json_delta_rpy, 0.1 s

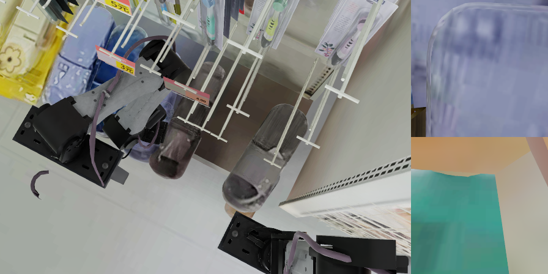R 267 -514 797, 83 -2 -56, -4 -100 -2, 94. L 164 198 79, 33 5 -94, 20 -98 2, 77. Camera -11 -84 1477, 16 8 -98, 46 -89 0

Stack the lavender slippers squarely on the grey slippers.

{"left": {"position": {"x": 12.4, "y": -2.5, "z": 11.5}, "rotation": {"roll": 0.2, "pitch": -2.4, "yaw": -0.7}, "grip": 0.70}}
